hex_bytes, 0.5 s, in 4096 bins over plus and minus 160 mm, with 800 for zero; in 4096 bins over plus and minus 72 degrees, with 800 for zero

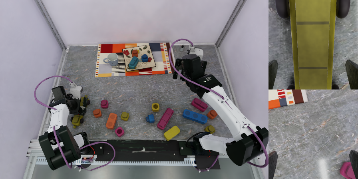R 244 709 495, 15 55 82, 99 -1 -17, 86. L -356 915 383, 9 87 48, 98 0 -20, 79. Camera 951, -3 87 49, 100 3 0

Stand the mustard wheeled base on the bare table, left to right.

8008008008008008000007D280586480080080017D
